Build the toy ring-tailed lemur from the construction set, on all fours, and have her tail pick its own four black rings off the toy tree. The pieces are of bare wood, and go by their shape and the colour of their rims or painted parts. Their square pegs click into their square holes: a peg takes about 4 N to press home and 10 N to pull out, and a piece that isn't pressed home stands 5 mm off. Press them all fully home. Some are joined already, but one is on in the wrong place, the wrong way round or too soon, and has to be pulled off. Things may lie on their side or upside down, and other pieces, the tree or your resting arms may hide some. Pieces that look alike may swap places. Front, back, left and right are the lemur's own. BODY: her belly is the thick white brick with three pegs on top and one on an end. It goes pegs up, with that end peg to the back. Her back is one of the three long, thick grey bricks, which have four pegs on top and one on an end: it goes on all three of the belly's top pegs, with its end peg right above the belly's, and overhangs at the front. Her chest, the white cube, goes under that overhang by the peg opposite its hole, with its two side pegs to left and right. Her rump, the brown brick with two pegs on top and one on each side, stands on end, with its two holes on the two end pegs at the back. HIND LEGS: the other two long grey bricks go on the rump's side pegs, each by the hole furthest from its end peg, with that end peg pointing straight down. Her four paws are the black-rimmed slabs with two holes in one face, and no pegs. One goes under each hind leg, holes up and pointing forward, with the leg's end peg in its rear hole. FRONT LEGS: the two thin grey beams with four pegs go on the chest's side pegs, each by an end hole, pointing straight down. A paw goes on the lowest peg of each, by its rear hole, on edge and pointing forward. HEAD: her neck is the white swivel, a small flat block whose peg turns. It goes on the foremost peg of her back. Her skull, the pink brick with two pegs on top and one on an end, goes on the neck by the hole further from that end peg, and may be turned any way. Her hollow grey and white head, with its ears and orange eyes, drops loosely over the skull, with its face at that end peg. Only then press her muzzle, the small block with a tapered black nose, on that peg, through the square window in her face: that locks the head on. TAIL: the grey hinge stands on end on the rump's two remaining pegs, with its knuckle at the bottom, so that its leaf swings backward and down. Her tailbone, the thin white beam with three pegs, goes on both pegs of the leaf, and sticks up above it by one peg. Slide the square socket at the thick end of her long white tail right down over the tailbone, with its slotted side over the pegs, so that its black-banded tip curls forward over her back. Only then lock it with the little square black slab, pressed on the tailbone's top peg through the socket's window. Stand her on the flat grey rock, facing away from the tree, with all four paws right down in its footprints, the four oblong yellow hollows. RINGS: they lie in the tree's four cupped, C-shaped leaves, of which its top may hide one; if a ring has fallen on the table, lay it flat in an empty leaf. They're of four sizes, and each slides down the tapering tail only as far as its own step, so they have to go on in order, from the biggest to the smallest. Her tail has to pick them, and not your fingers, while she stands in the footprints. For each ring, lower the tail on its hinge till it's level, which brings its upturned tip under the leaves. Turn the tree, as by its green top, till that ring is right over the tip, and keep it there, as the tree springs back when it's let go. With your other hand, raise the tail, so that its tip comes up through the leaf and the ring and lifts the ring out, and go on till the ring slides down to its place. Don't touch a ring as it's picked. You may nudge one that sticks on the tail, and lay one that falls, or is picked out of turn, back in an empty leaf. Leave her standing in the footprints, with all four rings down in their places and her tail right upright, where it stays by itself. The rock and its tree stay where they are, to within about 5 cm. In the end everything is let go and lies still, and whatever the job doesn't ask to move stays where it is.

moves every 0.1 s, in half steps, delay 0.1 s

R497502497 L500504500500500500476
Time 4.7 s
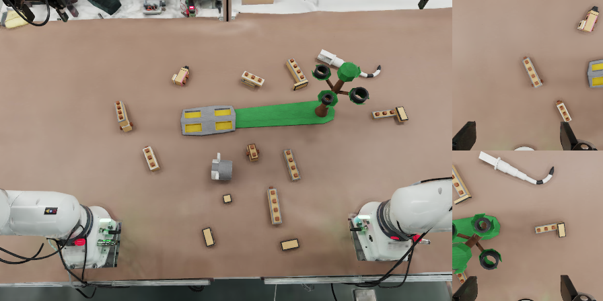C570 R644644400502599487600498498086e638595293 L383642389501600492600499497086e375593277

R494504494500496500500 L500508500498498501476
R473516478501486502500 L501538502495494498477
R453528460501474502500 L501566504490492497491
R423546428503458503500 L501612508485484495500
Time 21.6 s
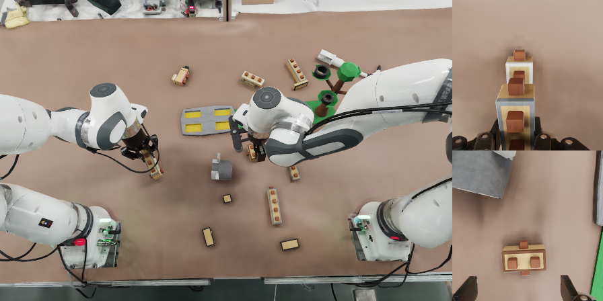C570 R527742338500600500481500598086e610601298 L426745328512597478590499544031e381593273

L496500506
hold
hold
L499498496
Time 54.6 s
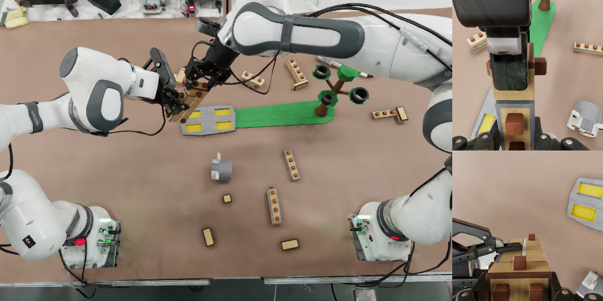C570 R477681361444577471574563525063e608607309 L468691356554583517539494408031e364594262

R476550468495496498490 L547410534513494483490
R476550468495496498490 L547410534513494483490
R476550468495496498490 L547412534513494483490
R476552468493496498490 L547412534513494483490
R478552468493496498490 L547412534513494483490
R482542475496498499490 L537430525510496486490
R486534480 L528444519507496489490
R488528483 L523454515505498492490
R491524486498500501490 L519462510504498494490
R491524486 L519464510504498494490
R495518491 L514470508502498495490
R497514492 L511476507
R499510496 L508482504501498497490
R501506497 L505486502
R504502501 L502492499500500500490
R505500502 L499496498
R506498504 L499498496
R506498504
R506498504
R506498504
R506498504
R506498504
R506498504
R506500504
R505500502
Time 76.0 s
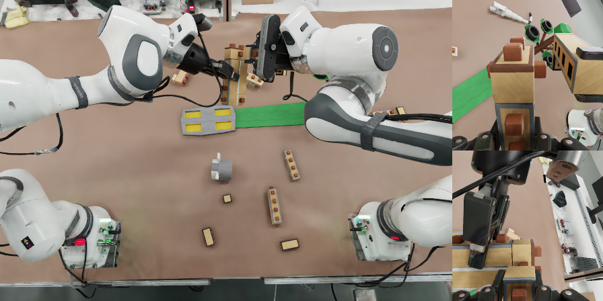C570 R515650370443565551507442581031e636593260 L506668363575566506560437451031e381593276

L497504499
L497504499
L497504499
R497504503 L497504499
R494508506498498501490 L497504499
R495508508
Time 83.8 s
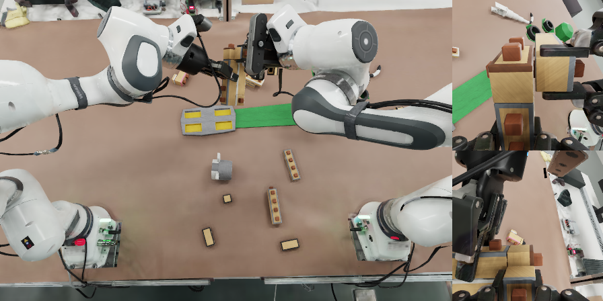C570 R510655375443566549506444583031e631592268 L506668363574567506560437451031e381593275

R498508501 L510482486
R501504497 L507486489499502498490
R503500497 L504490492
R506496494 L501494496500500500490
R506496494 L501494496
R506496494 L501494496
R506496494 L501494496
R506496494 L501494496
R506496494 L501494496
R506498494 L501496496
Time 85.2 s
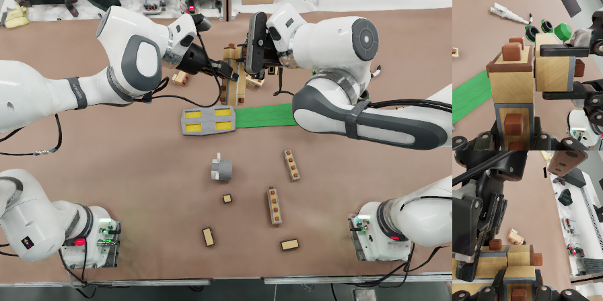C570 R510655375444567549506445583031e631592268 L506668363575566506560437451031e381593275

R505502496
R505502496
R505502496
R505502496
R505502496
R505502496
R503502497
R504504499
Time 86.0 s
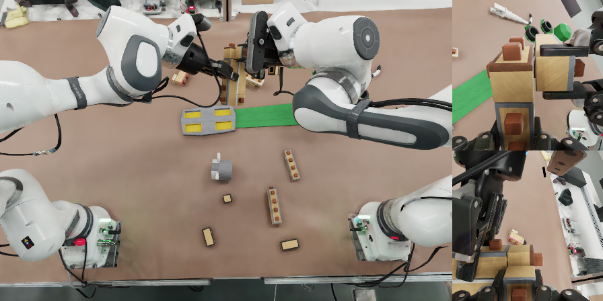C570 R510654374444567548507446584031e632592268 L506667363575566506560437451031e381593275

R504504499
R504504499
R504504499502500499528
R504504499502500499528
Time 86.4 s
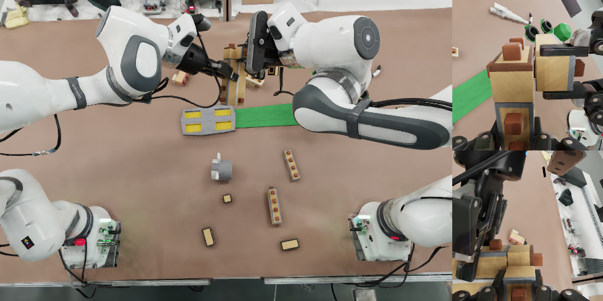C570 R510654374444567548507446584031e632592268 L506667363574566506560437451031e380593275

R504504501502500499528
R504504499502500499520
R501504497502498499507 L498502505
R500504494 L498500507
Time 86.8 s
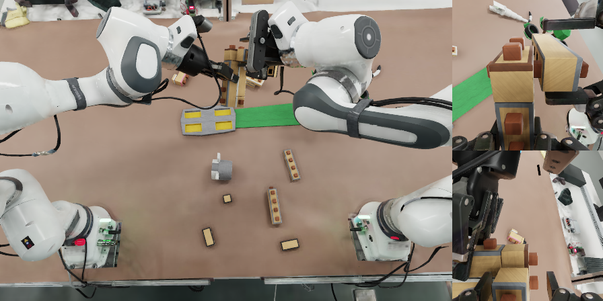C570 R511654375444567548507446584059e632592268 L506667362574567506560437450031e380593275

R500504494 L499500509
R497504492 L499500509
R497504492 L499500509
R497504492 L499500509
R497506492 L499500509
R497506491 L498500507
R497506491 L500500506
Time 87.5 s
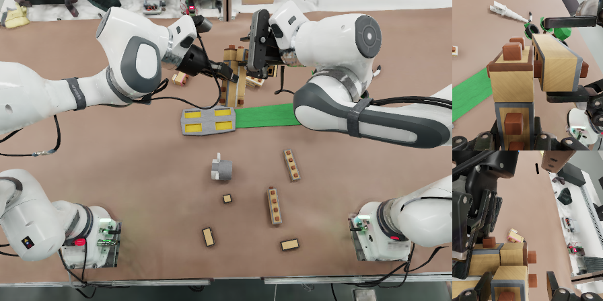C570 R511654375444567548507446584059e632592268 L506668362574567506560437451031e380593275

R497506491 L499500504
R497504491 L501500504
R497506492 L501500504
R497504492 L501500504
R500504494 L501500504
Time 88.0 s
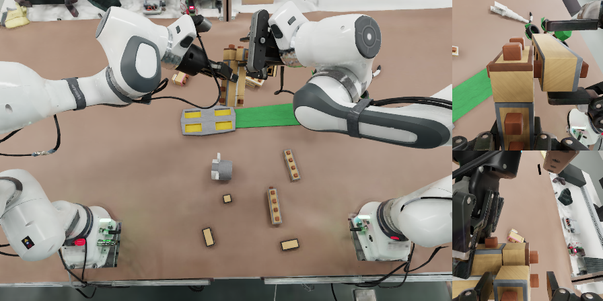C570 R511654375444567548507446584059e632592268 L505668362574567506560437451031e380593275

R500504494 L501500504
R500504494 L501500504
R500504494 L501500504
R500504494
R500504494
hold
L504500501
L504500501
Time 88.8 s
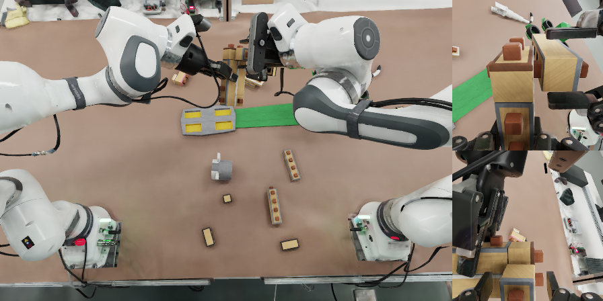C570 R511655374444568548506446584059e632592268 L505668363574567506560437451031e380593275

L504500501
L504500501
L504500501
L504500501
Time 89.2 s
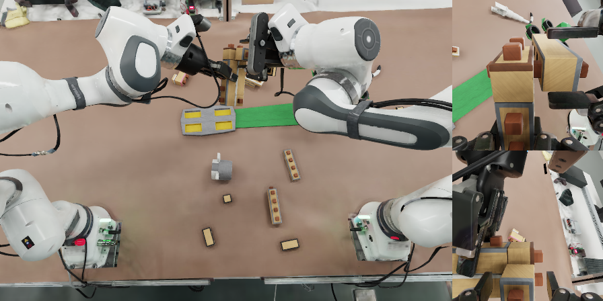C570 R511655374443567548506445583059e632592267 L505668363574567506560437451031e380593275

L504500501
L504500501
L504500501
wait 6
R501498502
R502496499
R512486491
R522474484
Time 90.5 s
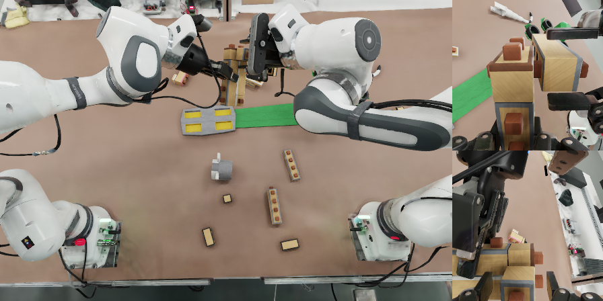C570 R511655374443567548506445583059e633592267 L506668363574567506560437451031e381593275

R543458472
R562446460499502496500
R596444461498504490500
R621446464498504484500
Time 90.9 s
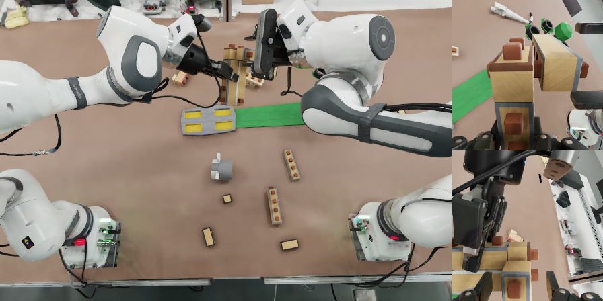C570 R515649371443566549506444583059e637593261 L506668363574567506560437451031e381593275

R652458474498506477500
R675468483497508474500
R689476488495508470500
R698482494496508465500
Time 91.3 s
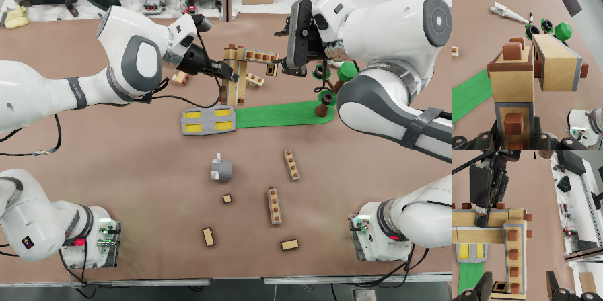C570 R535642368451572549503445584059e647596248 L506668363574567506560437451031e381593275

R702484494496508465500
R704486492496510465500
R700500495494510466500
R699514498492508467500
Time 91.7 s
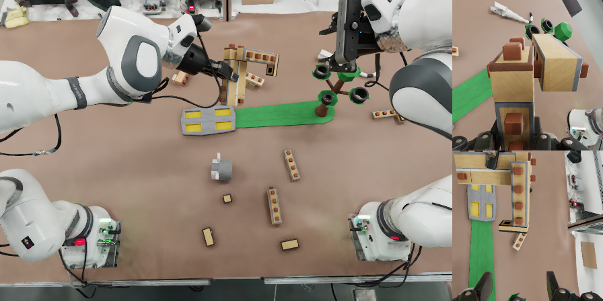C570 R563639366464581547497449586059e656602237 L506668363574567506560437451031e381593275

R693542509490508465500
R688562519488508466500
R682582525486508469500
R680592526483506470500
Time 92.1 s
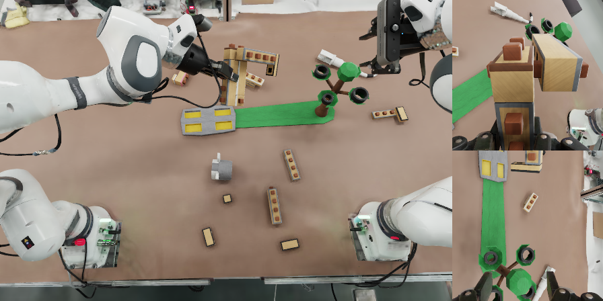C570 R590645366477588542492455589059e659606231 L506668363574567506560437451031e381593275

R677598518482506473500
R677598512480506473500
R667606514480506475500
R657612517478504476500
